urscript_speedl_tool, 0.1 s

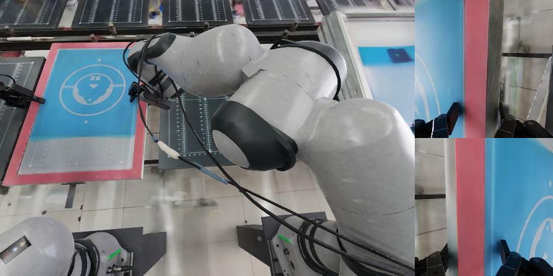R -265 687 463, -67 74 -6, -74 -67 -5, 65. L -666 685 443, 67 74 6, -74 67 -5, 56. Camera 703, 4 92 40, 100 -4 0

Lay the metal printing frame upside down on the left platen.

speedl(in_tool([0.003, -0.002, -0.002, 0.00, 0.00, 0.00]), a=5) # right
rq_move(113) # right
speedl(in_tool([0.002, 0.001, 0.003, 0.00, 0.00, 0.00]), a=5) # left
rq_move(111) # left
